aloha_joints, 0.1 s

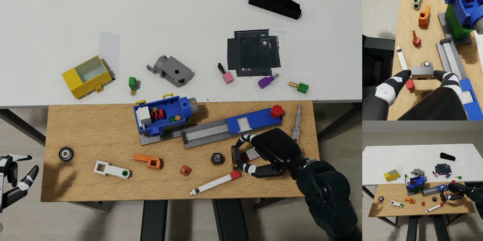R joints -26 -27 10 -36 -44 37 67, 367 -93 136, -2 70 -72, 100 3 1, 31, tips 8 70 188, 24 121 186, 7 87 132, -14 98 127, -34 112 121. L joints 14 77 -22 -20 -1 -20 57, 324 351 228, 57 -82 0, 69 47 55, 16, tips 11 105 180, 1 132 194, 15 94 146, 37 102 140, 57 114 131. Camera 180 39 1017, 29 0 -96, 1 -100 0
[0.238, 1.342, -0.376, -0.347, -0.024, -0.348, 1.000, 0.16, 0.011, 0.105, 0.180, 0.001, 0.132, 0.194, 0.015, 0.094, 0.146, 0.037, 0.102, 0.140, 0.057, 0.114, 0.131, -0.458, -0.472, 0.178, -0.629, -0.771, 0.640, 1.169, 0.32, 0.008, 0.070, 0.188, 0.024, 0.121, 0.186, 0.007, 0.087, 0.132, -0.014, 0.098, 0.127, -0.034, 0.112, 0.121]

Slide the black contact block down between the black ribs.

[0.238, 1.342, -0.376, -0.347, -0.024, -0.348, 1.000, 0.20, 0.011, 0.105, 0.179, 0.001, 0.131, 0.194, 0.015, 0.094, 0.146, 0.037, 0.102, 0.140, 0.057, 0.114, 0.131, -0.597, -0.420, 0.213, -0.552, -0.800, 0.652, 1.202, 0.00, 0.008, 0.070, 0.188, 0.024, 0.121, 0.186, 0.007, 0.087, 0.132, -0.014, 0.098, 0.127, -0.034, 0.112, 0.121]
